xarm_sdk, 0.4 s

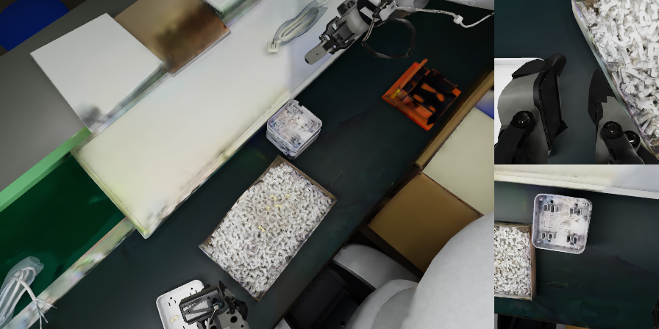R 439 -256 306, 46 11 -88, 10 -99 -7, 120. L 285 202 84, 73 -30 -61, -38 -92 0, 15. Camera 254 143 767, 24 -25 -94, -72 -69 0
right.set_servo_cartesian([438.8, -256.4, 306.3, -175.3, -27.6, 3.5])
right.set_gripper_position(846)
left.set_servo_cartesian([285.1, 201.6, 84.1, 179.7, -52.1, -22.4])
left.set_gripper_position(103)

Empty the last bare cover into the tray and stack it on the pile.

right.set_servo_cartesian([438.7, -256.4, 306.2, -175.4, -27.7, 3.5])
right.set_gripper_position(850)
left.set_servo_cartesian([281.0, 223.7, 83.2, 180.2, -52.1, -20.7])
